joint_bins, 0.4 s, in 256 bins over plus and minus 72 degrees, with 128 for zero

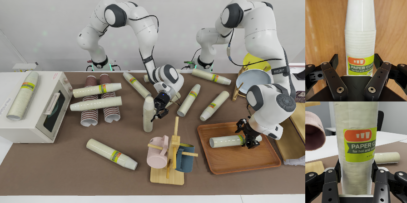R joints 71 42 -21 -98 -81 98 137, 586 -43 129, 82 -57 2, -57 -82 0, 46. L joints -5 28 2 -99 -1 128 -92, 664 456 25, 0 0 -100, 100 9 0, 76. Camera 976 -44 797, -59 3 -81, 2 100 2

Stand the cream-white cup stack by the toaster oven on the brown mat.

127 128 129 128 128 127 128 221 128 128 128 128 127 128 129 98
